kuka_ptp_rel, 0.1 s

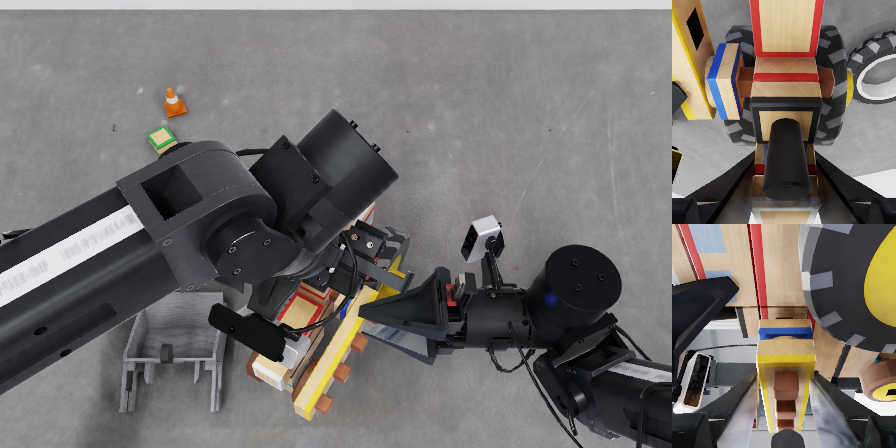R joints 25 85 23 60 -66 89, 206 -31 191, -1 100 0, 0 0 -100, 31. L joints -54 95 95 -62 -13 159, 270 1 229, 44 -24 -86, 49 87 0, 31. Camera -3 2 716, 51 0 -86, 1 -100 1

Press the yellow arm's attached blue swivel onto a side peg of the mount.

R: PTP_REL {A1 -0.10, A2 0.15, A3 0.07, A4 0.10, A5 -0.11, A6 0.00}
R: GRIP(0.0)
L: PTP_REL {A1 -0.02, A2 -0.20, A3 -0.33, A4 0.66, A5 0.51, A6 0.05}
L: GRIP(0.0)
